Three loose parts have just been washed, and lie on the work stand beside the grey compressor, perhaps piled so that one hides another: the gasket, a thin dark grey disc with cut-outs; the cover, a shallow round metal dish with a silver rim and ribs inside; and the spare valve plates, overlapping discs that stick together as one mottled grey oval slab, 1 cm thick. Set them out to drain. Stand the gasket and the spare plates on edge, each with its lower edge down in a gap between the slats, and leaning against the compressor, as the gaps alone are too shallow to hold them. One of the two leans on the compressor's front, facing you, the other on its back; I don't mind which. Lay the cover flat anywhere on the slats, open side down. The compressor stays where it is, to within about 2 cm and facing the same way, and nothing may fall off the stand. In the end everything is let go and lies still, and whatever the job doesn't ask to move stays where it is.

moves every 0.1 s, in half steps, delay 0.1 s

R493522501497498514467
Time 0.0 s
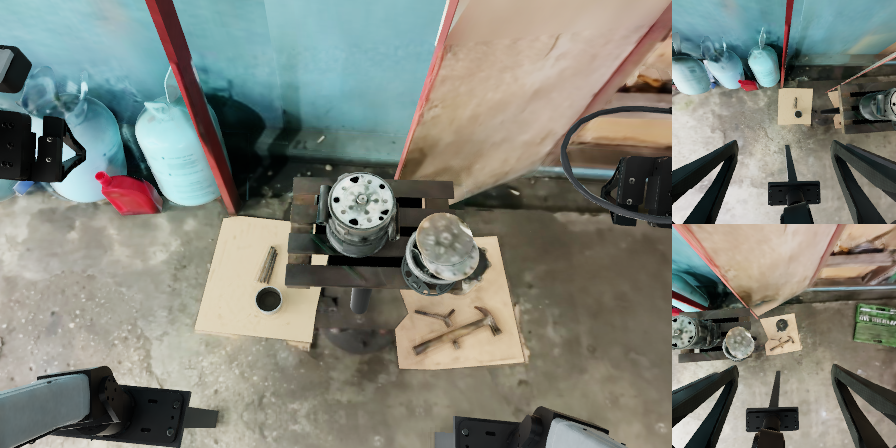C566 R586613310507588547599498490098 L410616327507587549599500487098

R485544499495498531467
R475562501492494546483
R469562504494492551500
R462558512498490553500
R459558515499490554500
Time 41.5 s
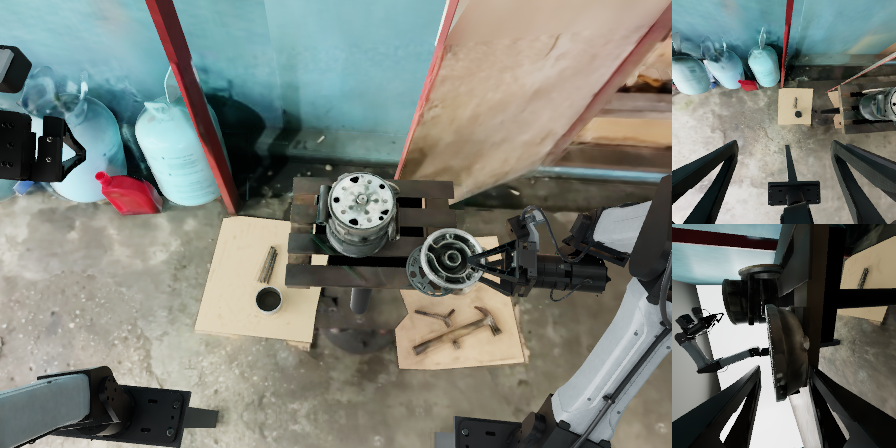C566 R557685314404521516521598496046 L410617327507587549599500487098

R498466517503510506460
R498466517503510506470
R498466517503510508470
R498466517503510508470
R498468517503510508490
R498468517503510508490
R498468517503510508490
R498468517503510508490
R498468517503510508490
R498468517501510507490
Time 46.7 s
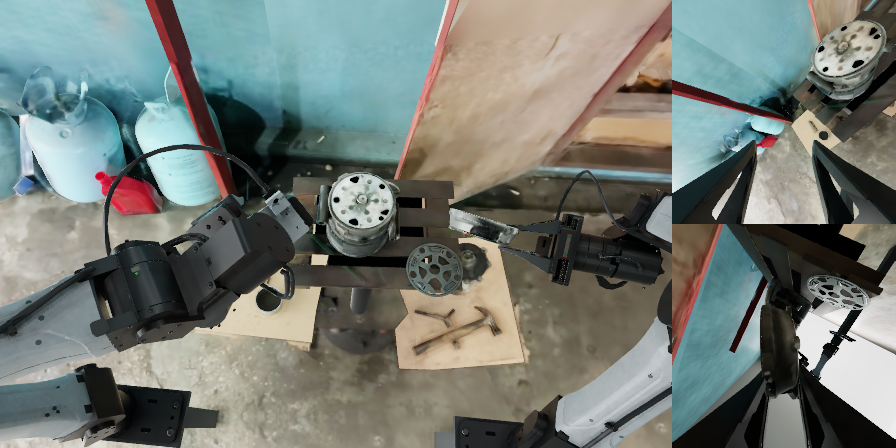C566 R564663318407520531480543412030 L472643316513563577557559442059

R506504505429518524490 L573522490528516515500
R506504505448512518490 L548512498524510510500
R506504505448512518490 L549514496523510512500
R506504505443514520490 L556514493523512512500
R505504503432516523490 L572526483526516516500
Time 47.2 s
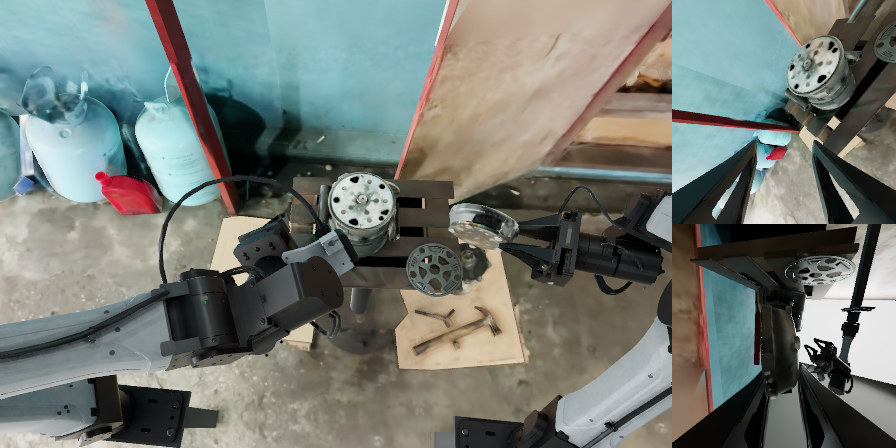C566 R564664317407520531469505405030 L485648313517556581544570443059

R505504503446512517490 L554518487520512513500
R505504503445514519490 L551518488521510511500
R505504503440514521490 L554518487523512512500
R505504503432516523490 L568526481524516515500
R505504503448512518490 L552518486519512512500
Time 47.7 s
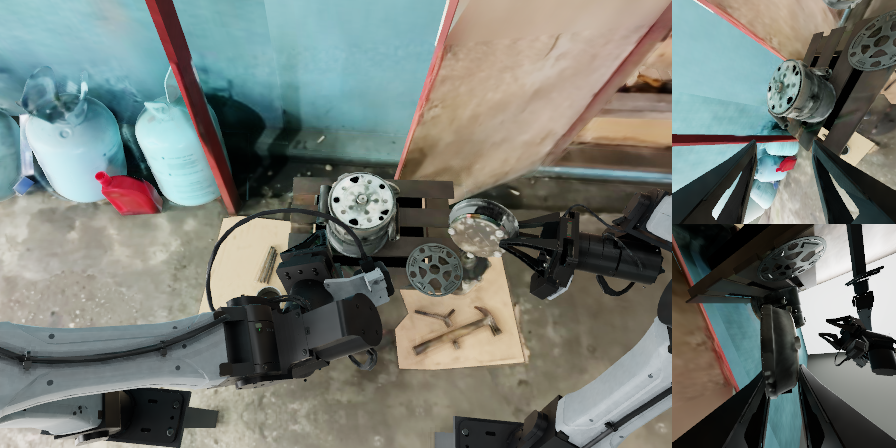C566 R564664317407520531464467413030 L497655309523550584529578445059

R505504503443514520490 L551516488520512510500
R505504503437516522490 L558512487522514509500
R505504503429516524490 L571520480526518511500
R505504503424518526490 L578526475526520516500
R505504503418518528490 L582522477527522514500
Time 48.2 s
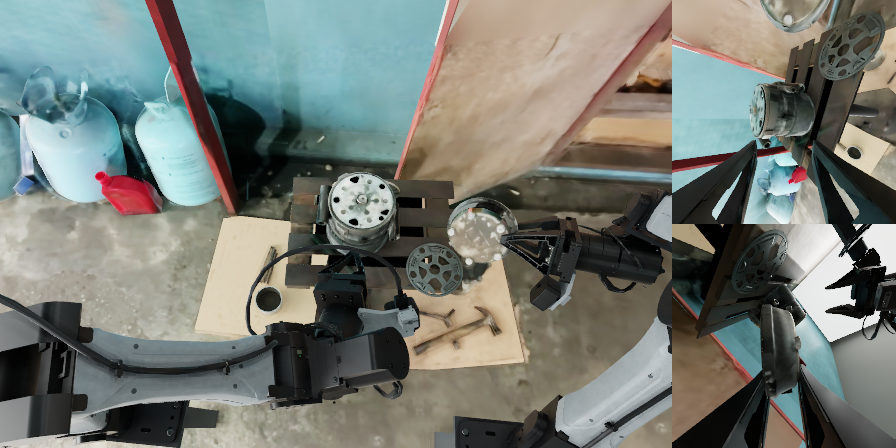C566 R564664316407520531464434434030 L508664304528546584513585450059

R505504503424518526490 L577512481527520509500
R505504503445514519490 L577512481527520509500
R505504503465508511490 L573512481524520510500
R505504503481506506490 L567510483522518509500
R505504503489504503490 L549502487520512506500
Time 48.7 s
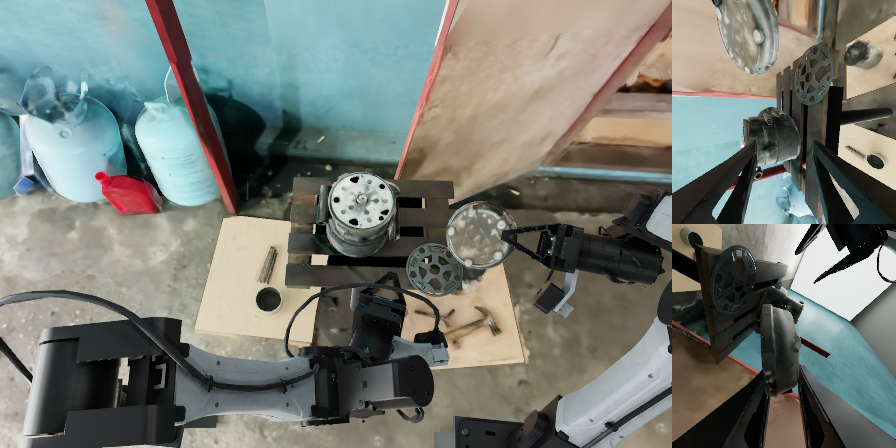C566 R564664315407520531469412463030 L522672300537540584494591459059

R505504503495502502490 L541500490516510504500
R505504503 L538500492516510504500
R505504503 L536502492514508503500
R505504503 L531504491512508502500
R505504503 L527502491511506501500
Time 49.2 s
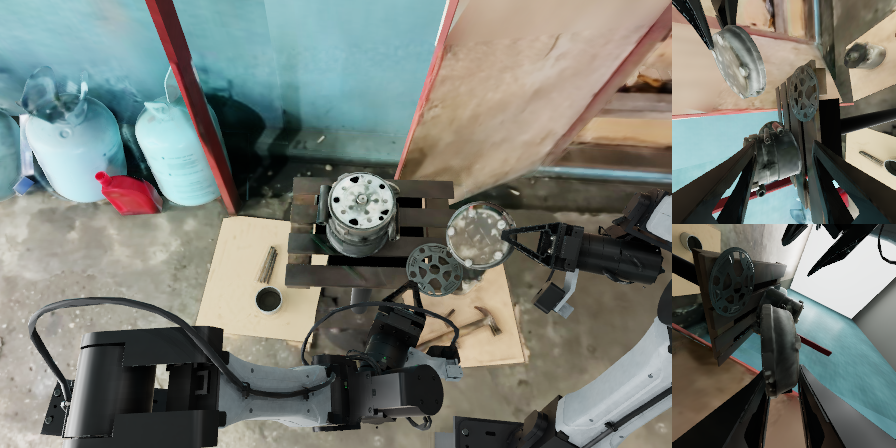C566 R564664315407520531470411465030 L528676298542536584486593467059

R505504503 L524500492509506500500
R504506502 L526500493509506500500
R503506499 L525502490509506500500
R501506498 L525504490506506501500
R501506498 L520502492505504498500
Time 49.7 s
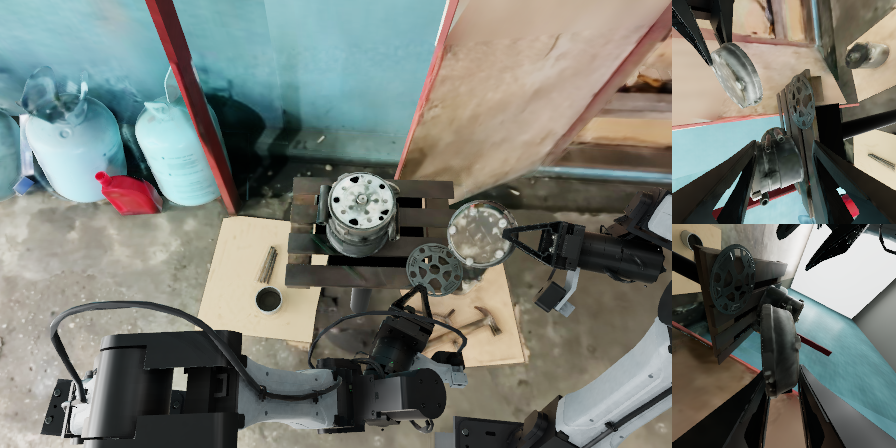C566 R564664316407520531469412465030 L531677297544533583481594472059

R501506498 L514498494
R501506498 L512498495
R501506498 L510500494
R501506498 L509500496
R501506498 L509502496
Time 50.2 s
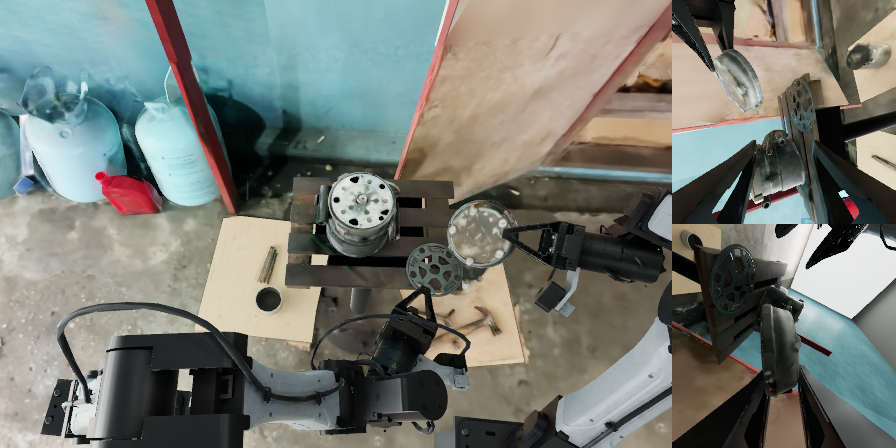C566 R564664316407520532469412465030 L532677297545532583481595474059

R501506498 L509502496
R500506500 L509502496
R500506500 L507502495
R498506499 L509502496
R500504500 L506502497
R500504500 L506500497
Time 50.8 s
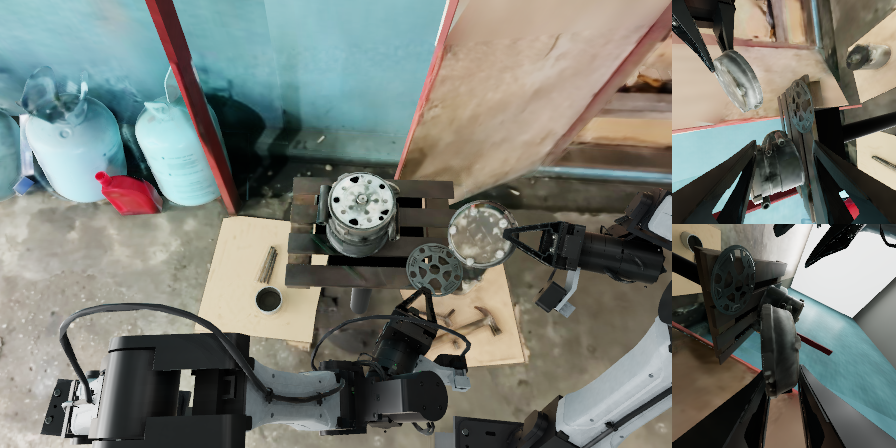C566 R565664316407520532469411466030 L533677296545532583481595474059

R498504499 L506498497
R498504499 L506498497
R498504499 L506500497
R498504499 L506500497
R500504500 L505500498
R500504500 L505500496
L505500496
L504500497
L505500498
L504500497
L504500497
L504500497
L504500497
L520518501510488494500
L537534503518476491500
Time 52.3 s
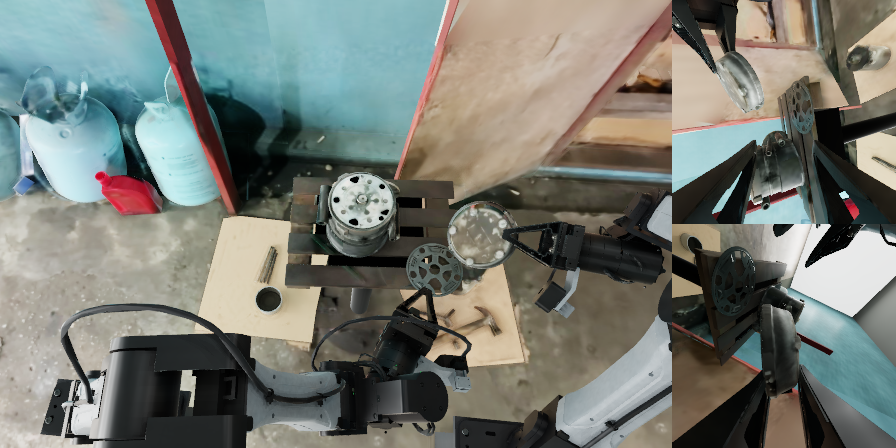C566 R565665316407520532470411467030 L533677296546531583482595474059

L529532504517476493500
L512532511516476495500
L502518519513478493500
L507512522512480490500
L502512526507484495500
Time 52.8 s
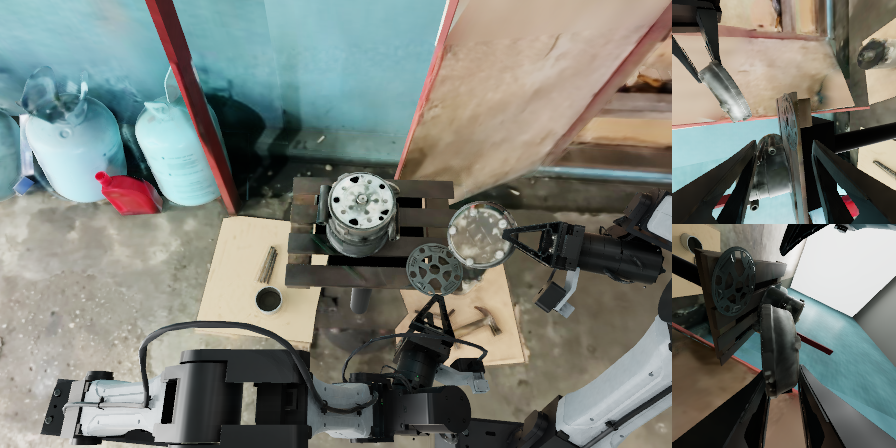C566 R565665316407520532470411467030 L540686296538523590487597481059

L498508530506486497500
L498502530504488497500
L496500529504488497500
L493500530503490499500
L494502529502490501500
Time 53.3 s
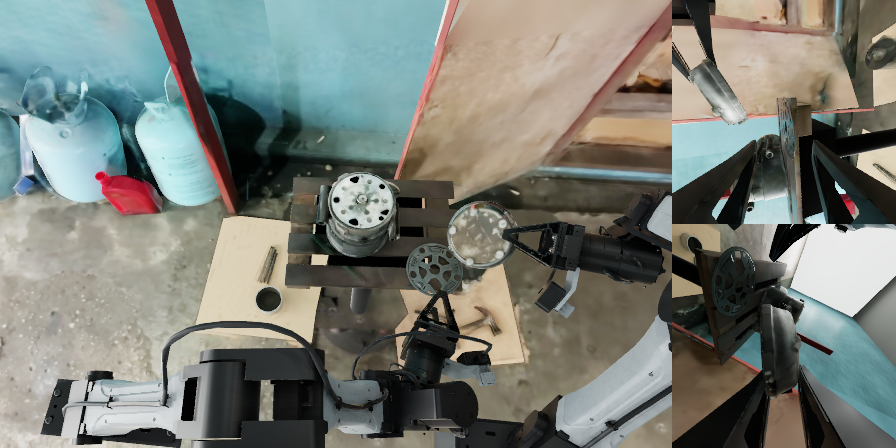C566 R565665316407520532470411467030 L542687299534520592490598482059

L494502529502490501500
L495504531501490503500
L492506528503490504500
L489508521502492505500
L487510516502494505500
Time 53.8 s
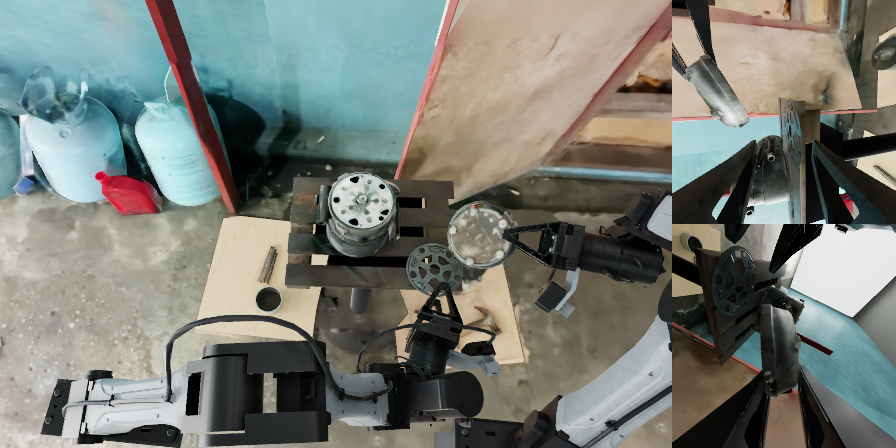C566 R565665316407520532470411466030 L543686302532519593492598482059

L488508514502494505500
L488508514502494505500
L488508514502494505500
L488508514502494505500
L488508514502494505500
L489508512500494504500
L494504508
hold
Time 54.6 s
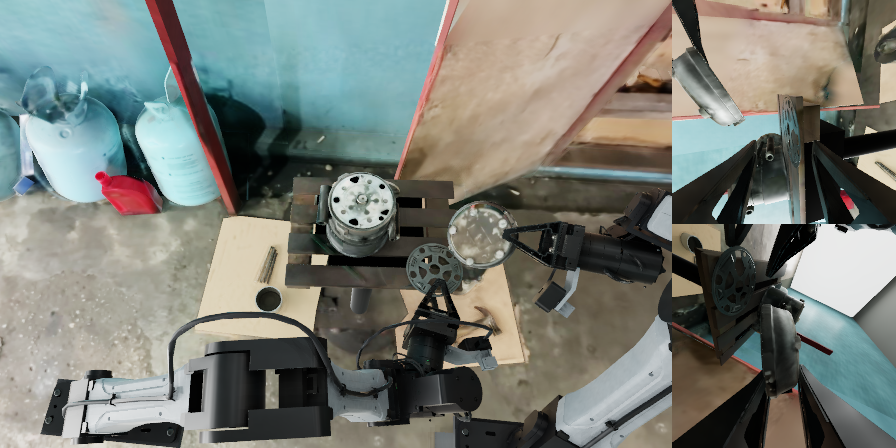C566 R565665316407520532470411466030 L542687304529519594490598483059

hold
hold
hold
L500498500499500497494
L500498500501500498494
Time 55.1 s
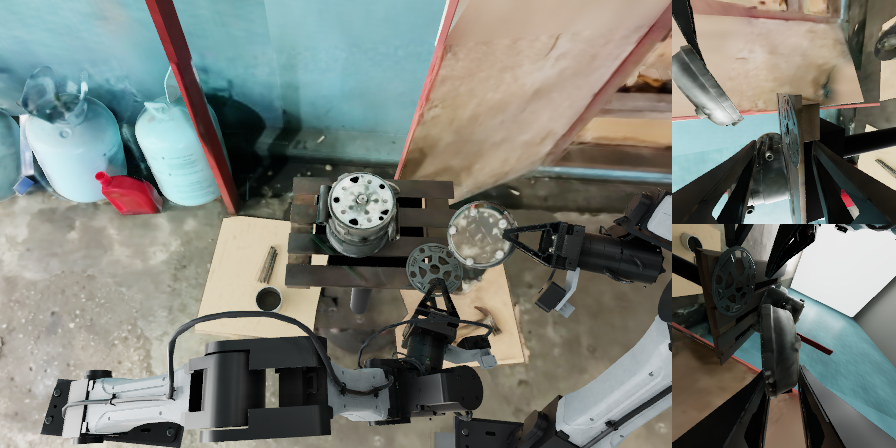C566 R565665316407520532470411466030 L541688304529520594489598483059

L500498500501500498460
L500498500501500498460
L500498500501500498464
L500498500501500498484
hold
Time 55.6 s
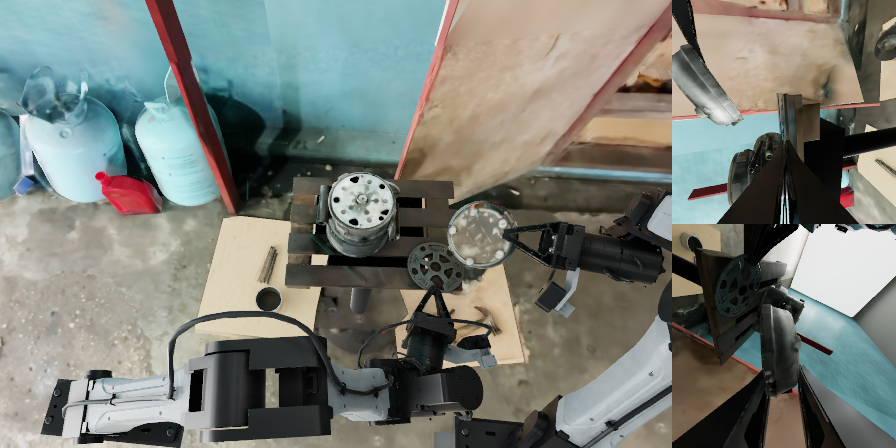C566 R565665316407520532470411466030 L541687304528520594490598483002

hold
hold
hold
hold
hold
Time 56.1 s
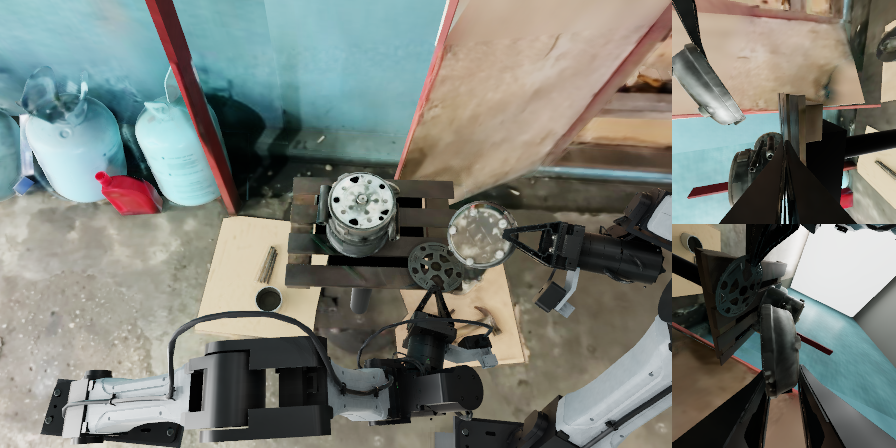C566 R565665316407520532470411466030 L541687304528519594491598483001

hold
hold
L484490478498506499499
L466476458498512499499
L452464439497518501499
L469462446497516501499
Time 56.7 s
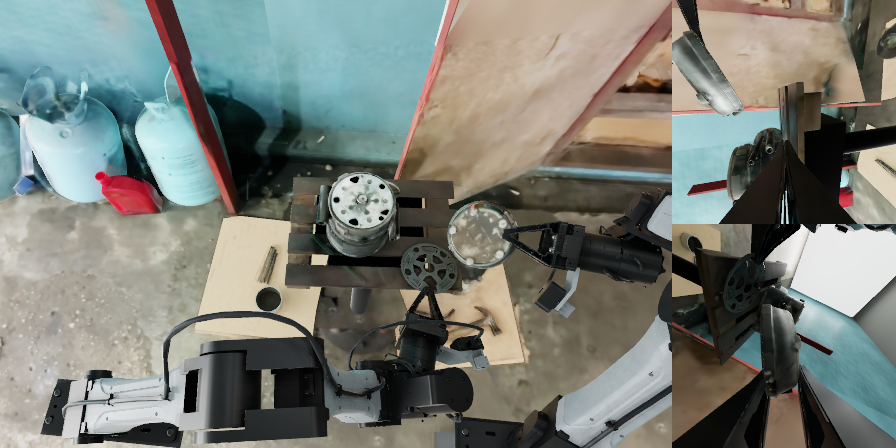C566 R565665316407520532470411466030 L537687303529519594490598483001

L473450452489526487499
L465436464482532475499
L471436474482528475499
L484430474477530466499
L490434472473536461499
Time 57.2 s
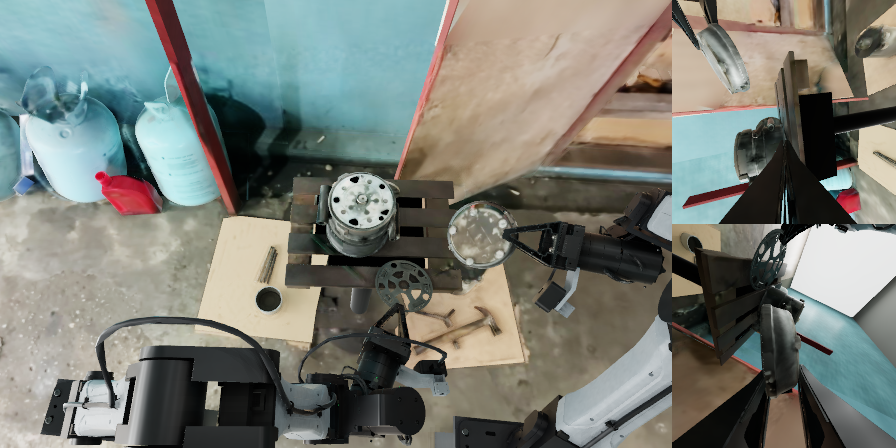C566 R565665316407520532470411466030 L525683295541525588487597479001

L474440473468540461499
L475436474465542459499
L484434474462544456499
L485436472461546457499
L484440469459548461499
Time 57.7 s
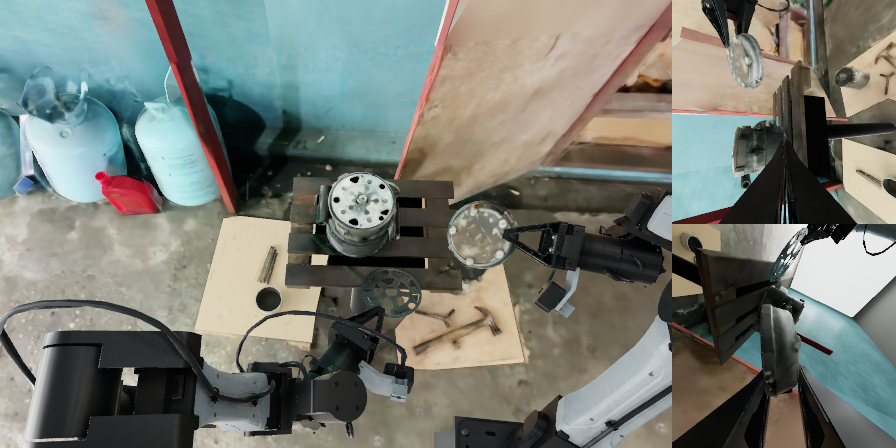C566 R565665316407520532470411466030 L516677292562532572495593463001

L485442468458548465499
L483444467454548467499
L482448466452548471499
L476460467450546479499
L473470466447546484499
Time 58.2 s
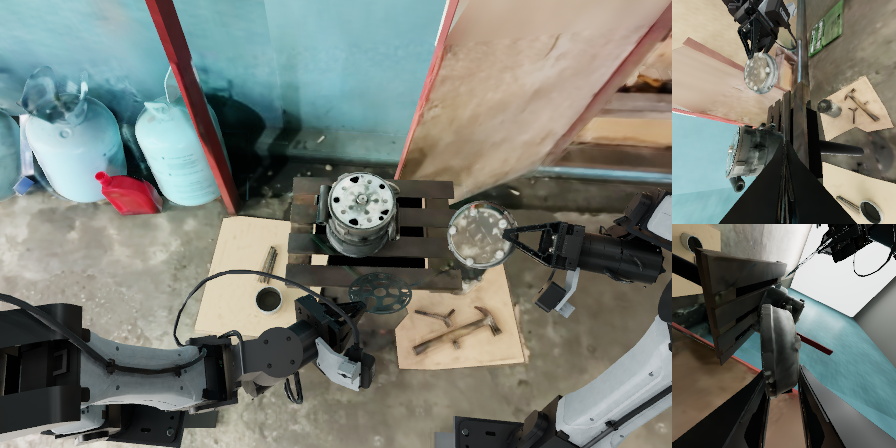C566 R565665316407520532470411466030 L509668292580533549501582443001

L472480467445544489499
L469486468440544494499
R493510496493500505490 L468494470438540497499
R488520494488502510490 L467494472436538498499
R482530491482502513490 L473488477435534496499
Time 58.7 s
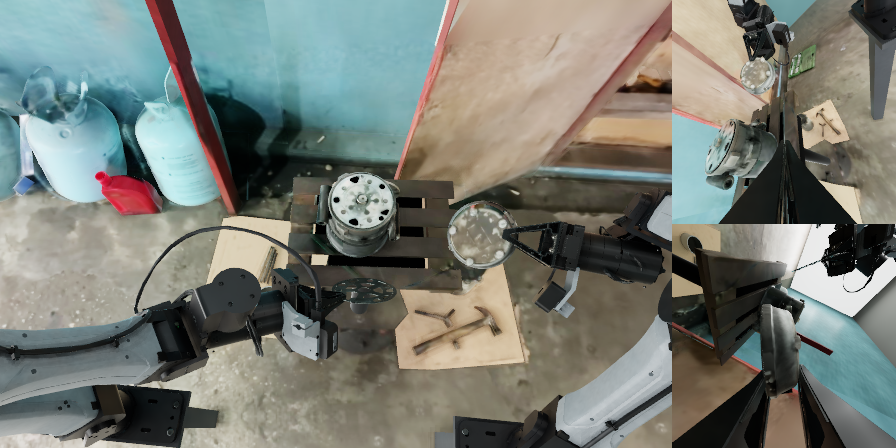C566 R565665316407519531470410467030 L501666295588540525496560420001

R480534487480504517490 L478478486435530491499
R476532490478504520490 L480474494436526489499
R475530492478504520490 L479476501436524489499
R479526493478506520490 L477486518437518488499
R479522493479506519490 L477490527439514487499
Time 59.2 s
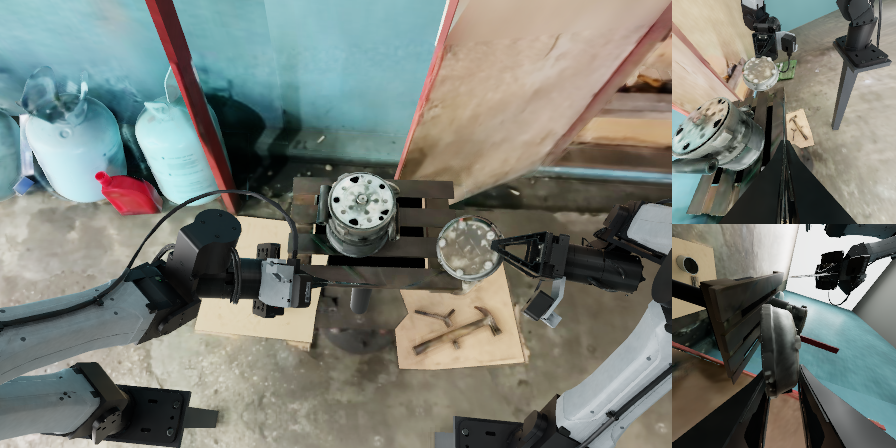C566 R561672313405516528478405478030 L494666301590542505492528404001

R484514496483508516490 L483488516451512486499
R486510497486506513490 L491482513464512486499
R488508496487506511490 L496478512478510486499
R488508496487506511490 L498480517484506487499
R488506496488506510490 L499482515488506489499
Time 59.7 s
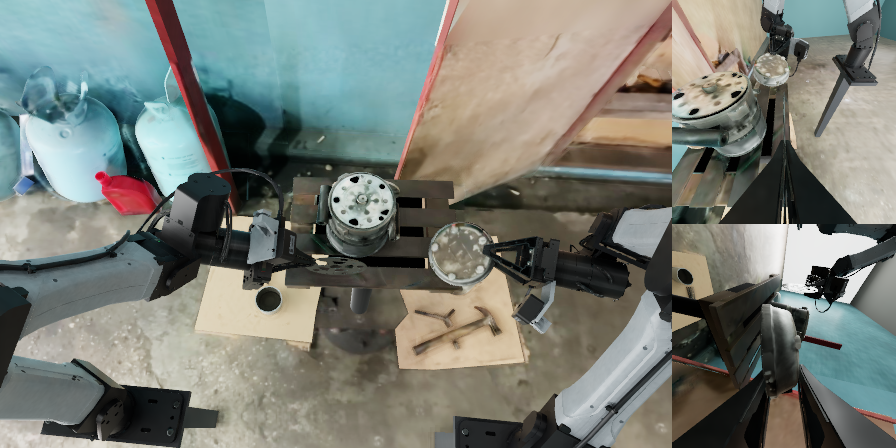C566 R559676312405512528483403485030 L490668310592539497495505400001

R490504497488504510490 L500480513489506490499
R490504497491504509490 L503476513492506489499
R493504496491504509490 L503476511494506490499
R493502496491504509490 L502480505494506490499
R493500496492504507490 L503480506494506490499
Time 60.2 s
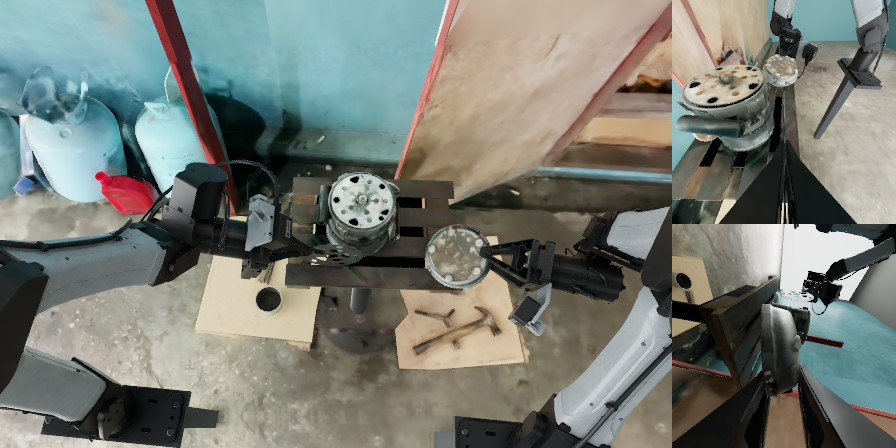C566 R558677312405511529485402488030 L489670315592538498497501400001

R493498496492504507490 L503478508494506490499
R493498496492504507490 L504474505496506491499
R491498495492504507490 L506472501497506489499
R491498495492504507490 L505474494497508489499
R491498495492502507490 L506474492496508491499
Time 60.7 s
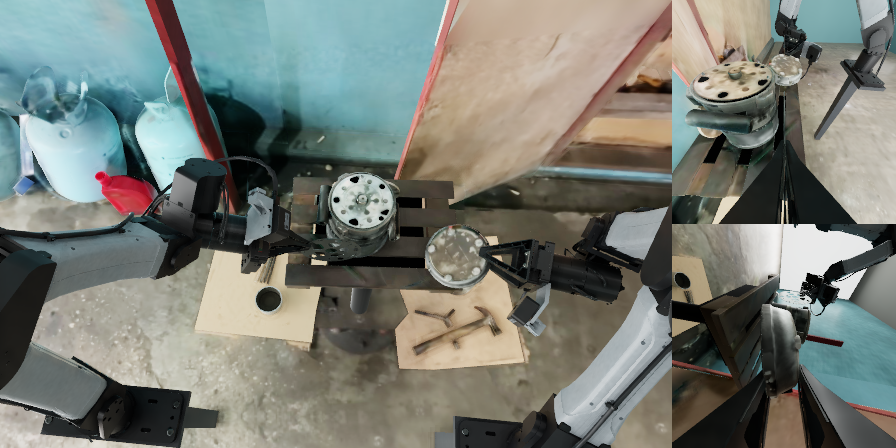C566 R558677312405510529486402488030 L488670317593538498499499400001

R493498496492502507490 L505476491497508492499
R493498496492502507490 L506474492497508492499
R495496497493504505490 L505474491497508492499
R495494497493504505490 L506476492497508492499
R495494497493504505490 L505474491497508492499
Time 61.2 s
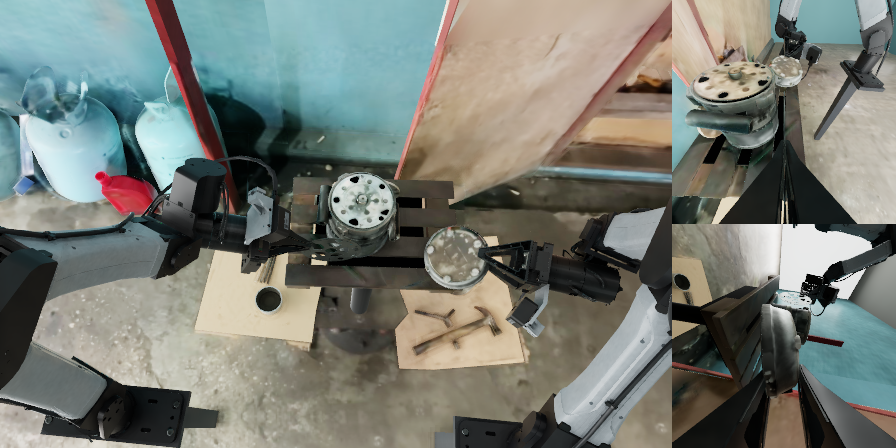C566 R558678312405510529486402489030 L488670317593537498499499400001

R495494497493502505490 L505474491497508492499
R495494497493502505490 L505476491497508492499
R495494497493502505490 L506476492497508492499
R495494497493502505490 L505476491497508492499
R495494497493502505490 L505474491497508492499
R495494497493502505490 L505476491497508492499
R496494495493502505490 L506474492497508492499
R497496496494502503490 L505476491497508492499
R497498496496502503490 L505476491497508492499
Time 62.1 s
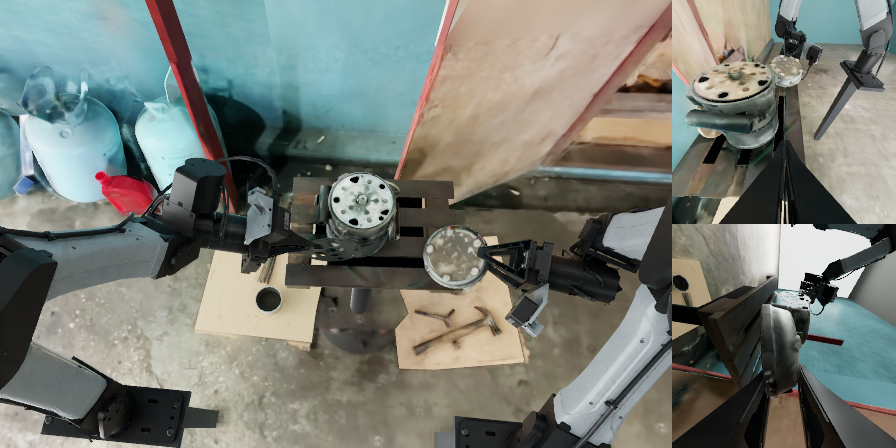C566 R557677312405509529487401490030 L488670317593537498499499400001

R497498496 L505474491497508492499
L506474492497508492499
L505476491497508492499
L505476491497508492499
L505476491497508492499
L505476491497508492499
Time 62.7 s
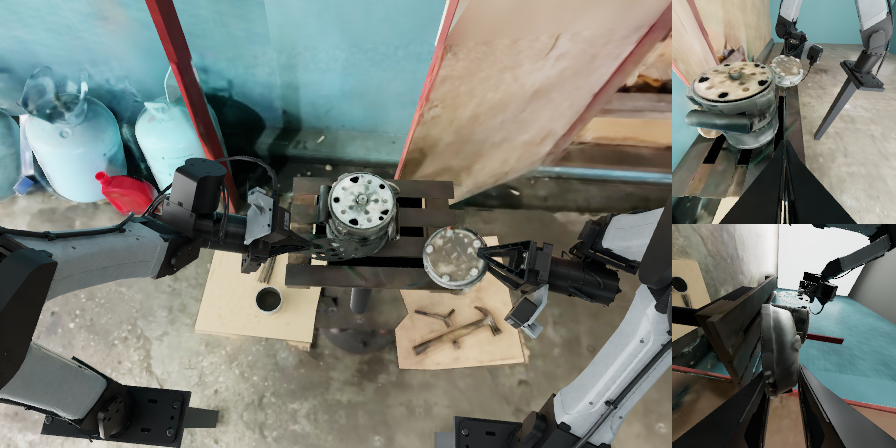C566 R557677312405509530488401491030 L488670317593537498499499400001

L505474491497508492499
L504478493497506492499
L503482495498504495499
L503486495
L502486496
